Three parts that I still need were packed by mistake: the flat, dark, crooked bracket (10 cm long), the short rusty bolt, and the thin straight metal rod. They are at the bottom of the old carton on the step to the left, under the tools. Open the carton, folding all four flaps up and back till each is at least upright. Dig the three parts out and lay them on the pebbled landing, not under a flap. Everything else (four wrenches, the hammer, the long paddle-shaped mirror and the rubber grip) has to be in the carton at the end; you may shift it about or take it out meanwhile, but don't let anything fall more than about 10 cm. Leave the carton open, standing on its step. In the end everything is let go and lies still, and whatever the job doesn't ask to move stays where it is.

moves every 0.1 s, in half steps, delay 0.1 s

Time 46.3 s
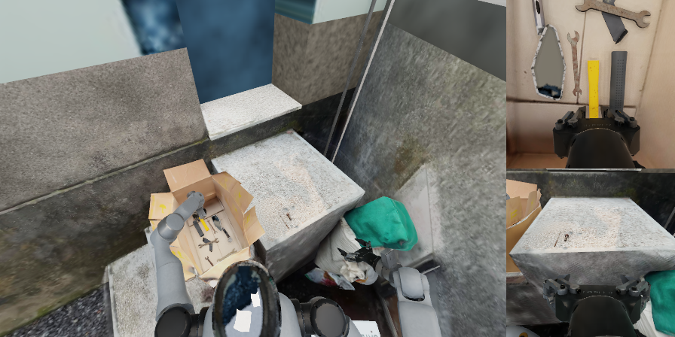C548 R605745351466559573590500543102e610707210 L403828428491599512418499442030e405698344

hold
L506468496
L508438490
L523440471500476496493
L540464444498454492493
L553488430496448490495
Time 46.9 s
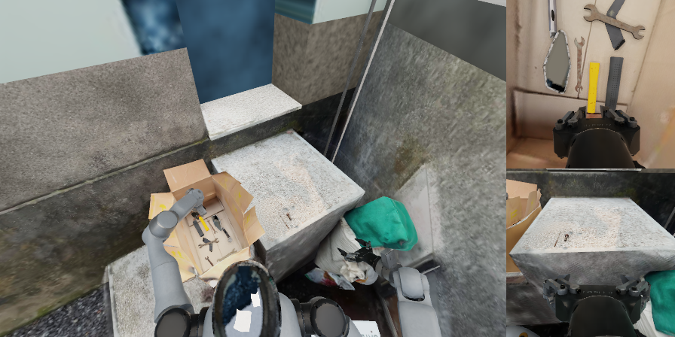C548 R605745351466559573590500543102e610707210 L404818424489599512427500432027e401690342

L551494432498446490500
L549502432498444490500e481480487
L547500434498444490500e481482489
L541500436498446492500
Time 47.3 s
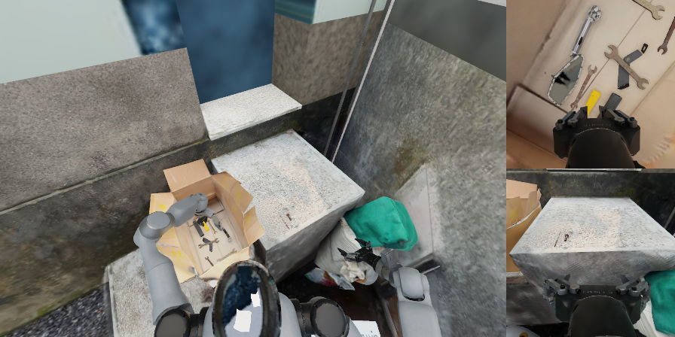C548 R605745351466559573590500543102e610707210 L413817411492599506461503408024e395686339

L543500434496444492500
L547498436496444492500
L547498438498444490500
L543500438498448490500
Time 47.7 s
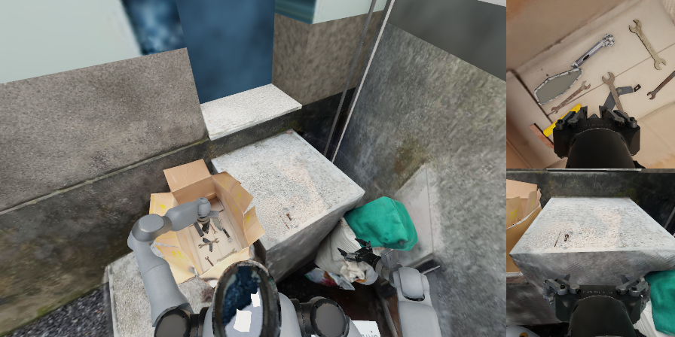C548 R605745351466559573590500543102e610707210 L421816398495600502503502400024e391685335

L543502438498450492500e483488487
L536500454498462494500e510460504
L517498467498476498500
L505498486500490500500
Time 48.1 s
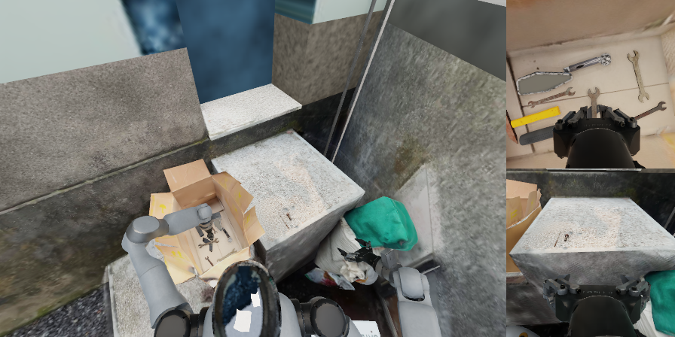C548 R605745351466559573590500543102e610707210 L428816388500600500535499406024e388682333

L502500492e508486504
Le508490504
hold
hold
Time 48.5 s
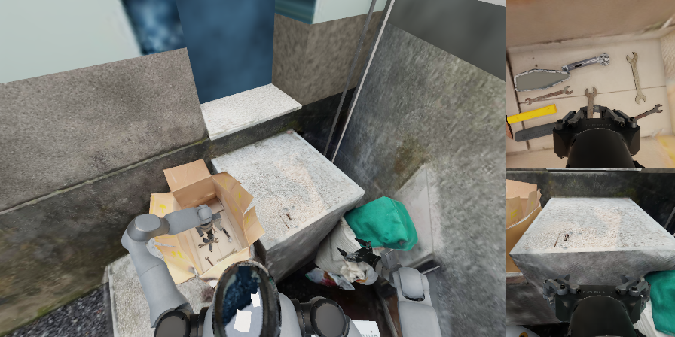C548 R605745351466559573590500543102e610707210 L429816386500600500537500407024e390680334

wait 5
L500520504
L500540508
L498548504
L498542504e535502524
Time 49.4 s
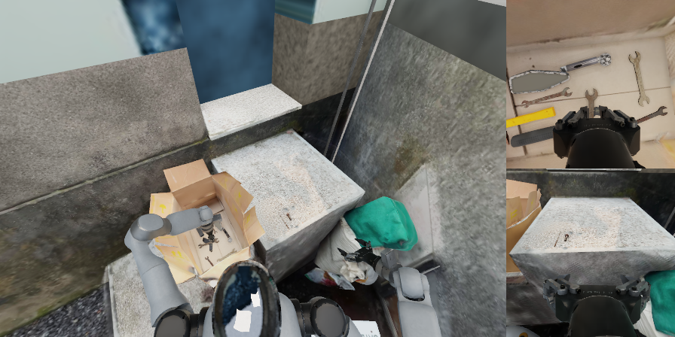C548 R605745351466559573590500543102e610707210 L429821387500600499537499407024e392682336

L500534504e541492524
L490530504
L490518504500500502476
L496510500500500500476e525488513
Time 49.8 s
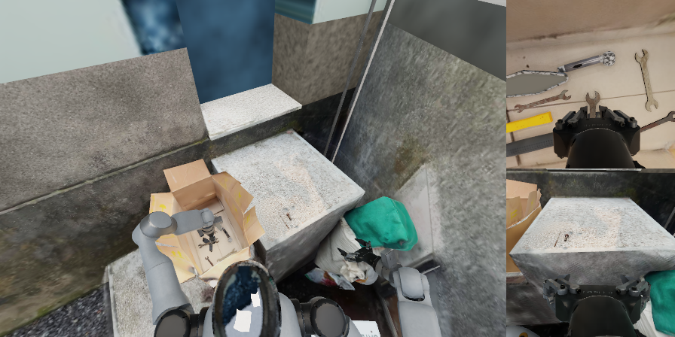C548 R605745351466559573590500543102e610707210 L429828387500600500537499407019e397682339

L498502502500500500485e523482511
L496500500500502502489
L496500500500500502489
L496500500500500500489
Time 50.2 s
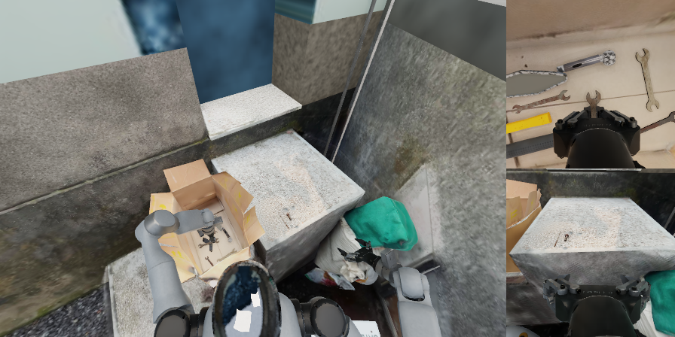C548 R605745351466559573590500543102e610707210 L429828388500600500537499407011e400681341

hold
hold
L500472500500502500490
L502444500500506500490
L518454499502528500490
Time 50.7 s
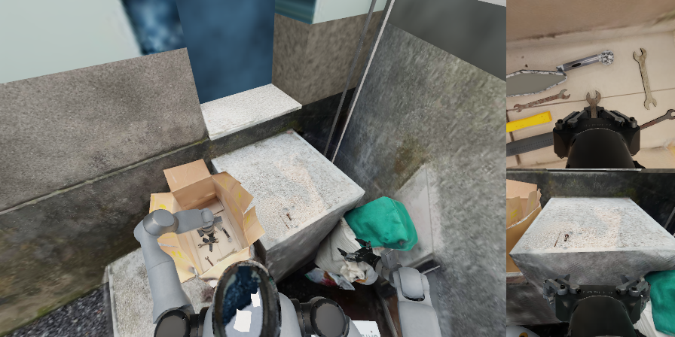C548 R605745351466559573590500543102e610707210 L429825387500600499536499407011e400679341

L530482489500546500490e547458514
L539500478498554500490e557470519
L536500488500556502490
L535502486500556502490
